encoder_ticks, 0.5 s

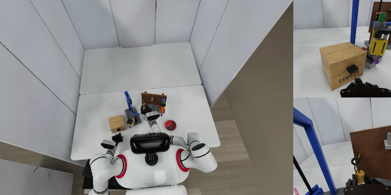R joints 30 122 -149 -69 -57 48 117, 477 11 145, 91 29 -30, 22 -95 -23, 22. L joints 33 -118 107 75 51 29 -52, 301 226 43, 84 -27 -47, -30 -95 0, 0. Camera -112 20 1326, 49 -3 -87, -10 -100 -2
2386,3441,350,1263,1394,2599,3383,22,2423,707,3268,2905,2628,2372,1457,0

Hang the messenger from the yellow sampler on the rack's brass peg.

2397,3471,362,1294,1395,2624,3384,11,2423,708,3269,2906,2625,2370,1459,0
